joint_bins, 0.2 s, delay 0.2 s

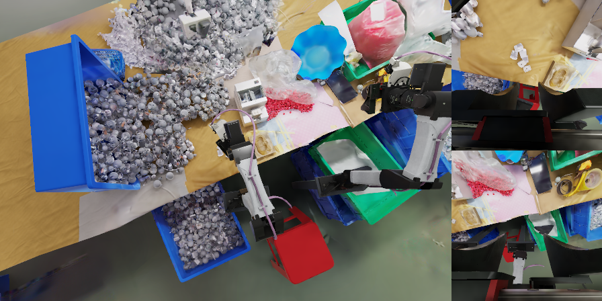R joints -11 86 112 -88 -5 -9, 274 -271 324, 47 0 -88, 0 -100 0, 87. L joints 8 68 57 -58 -5 -22, 226 262 150, 34 14 -93, 51 -86 6, 46. Camera 67 323 1117, 16 -2 -99, -16 -99 0

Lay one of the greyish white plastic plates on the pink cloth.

128 128 128 128 128 128 255 128 130 114 141 126 116 137
